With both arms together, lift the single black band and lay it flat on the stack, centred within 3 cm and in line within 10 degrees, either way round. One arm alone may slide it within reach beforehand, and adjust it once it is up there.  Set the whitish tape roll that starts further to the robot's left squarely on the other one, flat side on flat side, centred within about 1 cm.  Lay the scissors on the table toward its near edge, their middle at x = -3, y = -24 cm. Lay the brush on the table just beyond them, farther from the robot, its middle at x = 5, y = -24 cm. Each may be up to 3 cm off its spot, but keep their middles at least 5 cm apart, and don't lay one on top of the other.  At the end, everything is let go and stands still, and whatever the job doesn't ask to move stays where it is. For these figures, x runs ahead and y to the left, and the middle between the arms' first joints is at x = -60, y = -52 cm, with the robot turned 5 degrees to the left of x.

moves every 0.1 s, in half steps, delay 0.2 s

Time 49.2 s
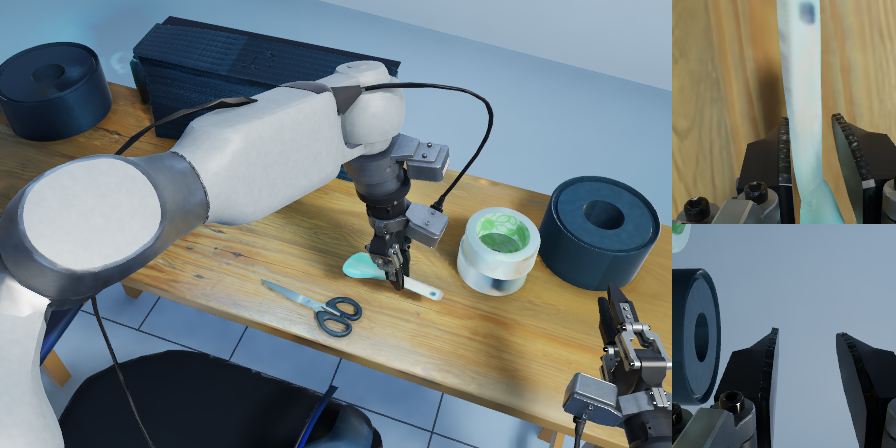C549 R581645350502499600500400499027e625632195 L525685381519598492461500408018e450592323

L424520551500486500490e482508504
L447538533500494500490e496514504
L456546528
L475540514
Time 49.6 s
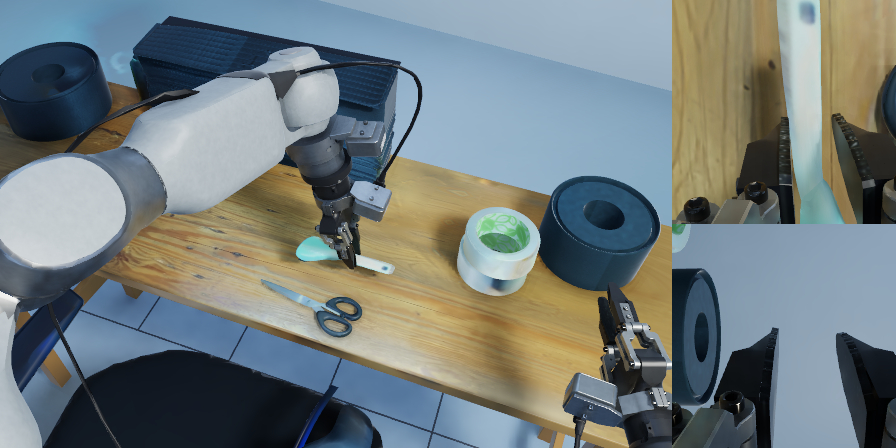C549 R581645350502499600500400499027e625632195 L509687392520598494472500404018e444594324

L487532509
L494518505
L498510502
hold
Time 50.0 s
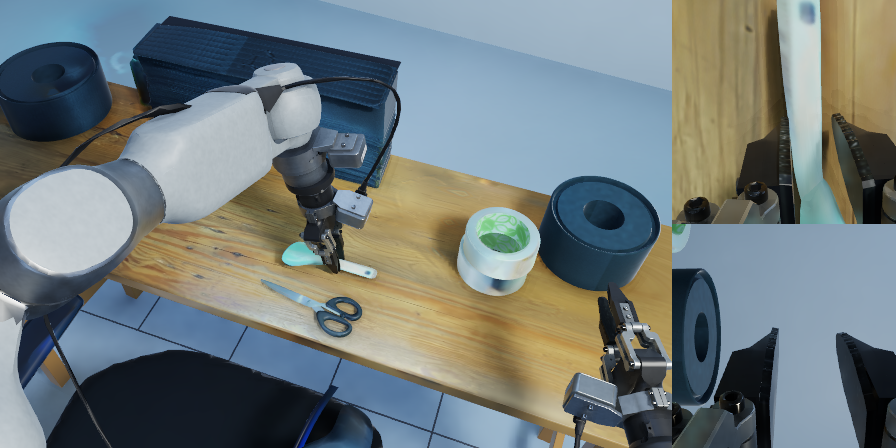C549 R581645350502499600500400499027e625632195 L504694395520598494472500404018e443597324

hold
hold
hold
hold
